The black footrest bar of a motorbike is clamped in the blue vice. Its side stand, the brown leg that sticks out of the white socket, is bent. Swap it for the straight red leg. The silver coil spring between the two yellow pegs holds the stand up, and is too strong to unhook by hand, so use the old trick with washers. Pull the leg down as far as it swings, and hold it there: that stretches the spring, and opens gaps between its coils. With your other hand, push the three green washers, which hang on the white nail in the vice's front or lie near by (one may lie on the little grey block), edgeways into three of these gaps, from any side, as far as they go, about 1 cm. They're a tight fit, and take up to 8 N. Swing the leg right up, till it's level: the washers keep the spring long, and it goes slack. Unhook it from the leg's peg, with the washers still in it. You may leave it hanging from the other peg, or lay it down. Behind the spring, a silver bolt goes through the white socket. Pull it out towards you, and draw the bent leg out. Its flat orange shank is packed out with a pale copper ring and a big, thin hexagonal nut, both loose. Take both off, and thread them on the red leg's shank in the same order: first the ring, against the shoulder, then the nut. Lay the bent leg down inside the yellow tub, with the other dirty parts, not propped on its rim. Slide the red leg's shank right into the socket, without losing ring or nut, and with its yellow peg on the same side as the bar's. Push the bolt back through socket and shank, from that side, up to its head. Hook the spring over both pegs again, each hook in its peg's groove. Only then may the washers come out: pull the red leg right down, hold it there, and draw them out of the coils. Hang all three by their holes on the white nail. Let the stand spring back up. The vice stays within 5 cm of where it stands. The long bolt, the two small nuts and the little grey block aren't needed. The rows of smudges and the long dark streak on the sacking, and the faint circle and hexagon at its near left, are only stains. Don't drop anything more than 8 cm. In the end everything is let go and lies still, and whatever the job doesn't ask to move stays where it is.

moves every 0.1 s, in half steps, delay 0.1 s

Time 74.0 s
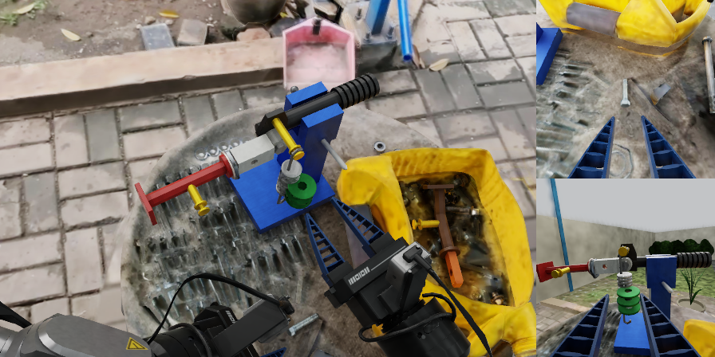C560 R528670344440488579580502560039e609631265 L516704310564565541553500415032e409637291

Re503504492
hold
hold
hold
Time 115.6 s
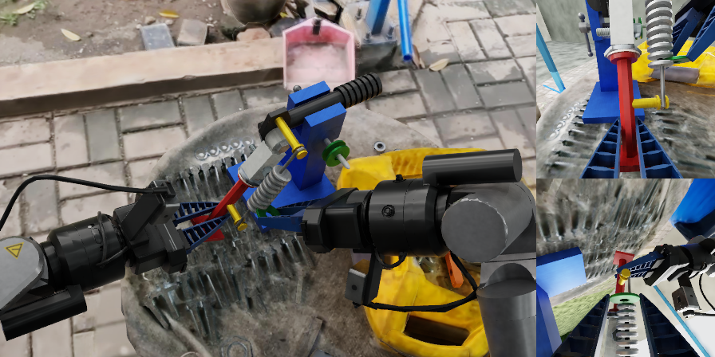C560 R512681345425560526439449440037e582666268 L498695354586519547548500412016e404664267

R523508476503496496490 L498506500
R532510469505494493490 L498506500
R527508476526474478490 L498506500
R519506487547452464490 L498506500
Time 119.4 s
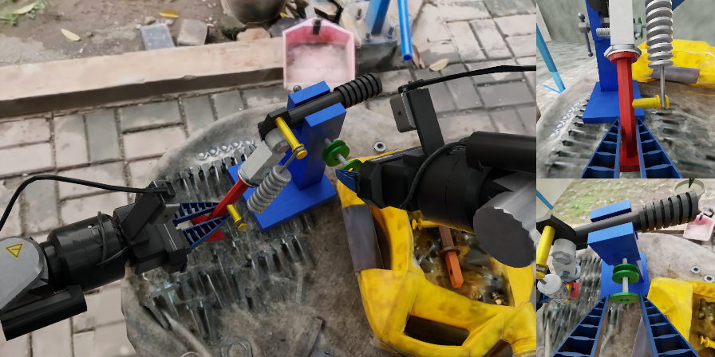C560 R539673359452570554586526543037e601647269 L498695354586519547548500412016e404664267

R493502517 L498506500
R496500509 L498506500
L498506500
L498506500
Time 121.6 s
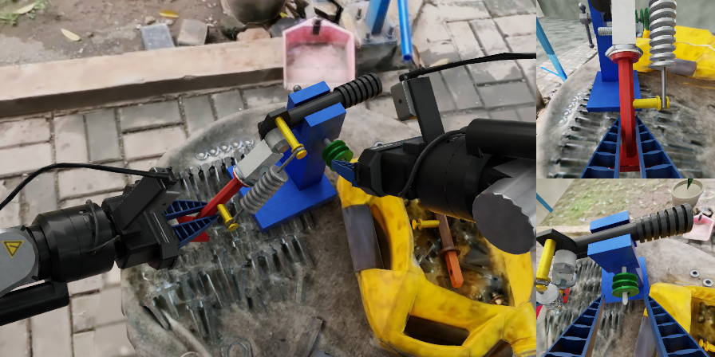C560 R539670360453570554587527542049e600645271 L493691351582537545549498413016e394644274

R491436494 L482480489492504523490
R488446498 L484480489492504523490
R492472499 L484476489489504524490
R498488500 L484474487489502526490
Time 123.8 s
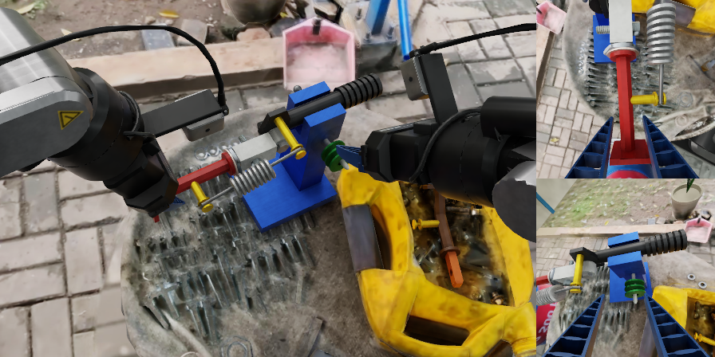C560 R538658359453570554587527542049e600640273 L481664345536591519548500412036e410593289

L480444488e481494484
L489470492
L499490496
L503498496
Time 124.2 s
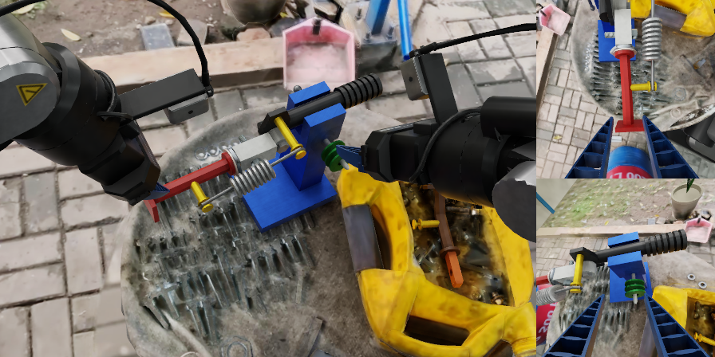C560 R538658359453570554587527542049e600640273 L478656343537591520548500412036e407592286

L503498496
hold
hold
hold
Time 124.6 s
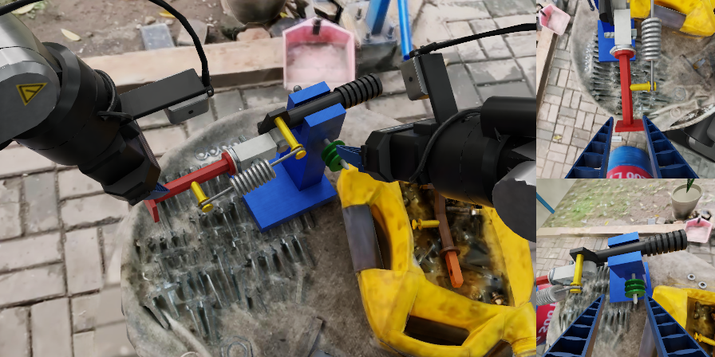C560 R538658359453570554587527542049e600640273 L478655343537591520548500412036e407591286

hold
hold
hold
hold
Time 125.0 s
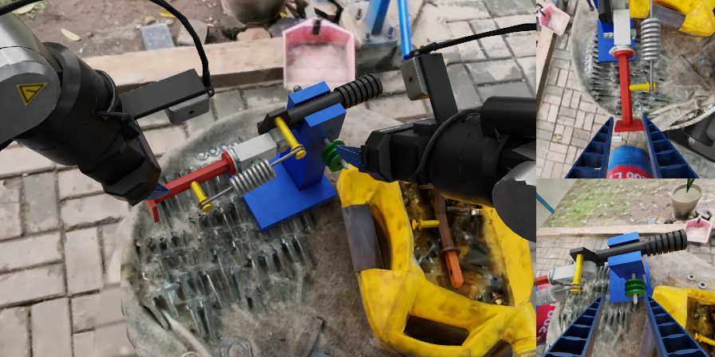C560 R538658359453570554587527542049e600640273 L478655343537591520548500412036e407591286

hold
hold
hold
hold
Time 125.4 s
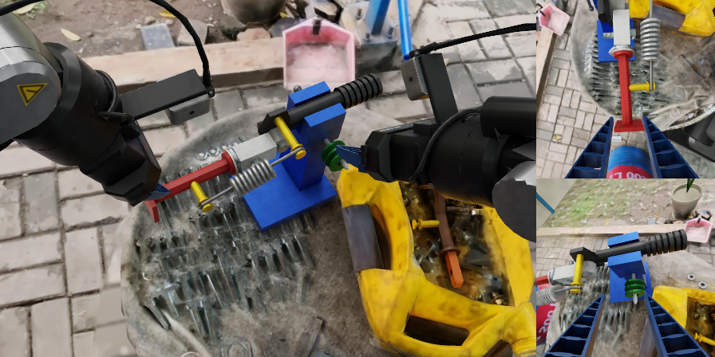C560 R538658359453570554587527542049e600640273 L478655343537591520547500412036e407591286

done
